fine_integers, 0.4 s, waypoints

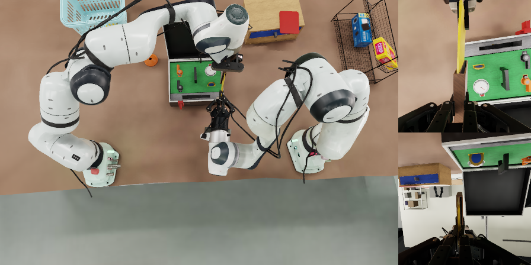R 211 -95 227, 99 -13 0, 13 99 3, 5. L 337 -121 254, 6 -1 -100, 15 99 0, 17. Camera -156 16 1217, 20 0 -98, -6 -100 -1
21076,-9536,22735,1258,15712,-781,505,33749,-12096,25364,2371,30746,-24,1674

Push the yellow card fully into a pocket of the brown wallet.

19737,-9647,22464,923,15620,-481,2,34427,-12076,25157,2238,30598,-66,34
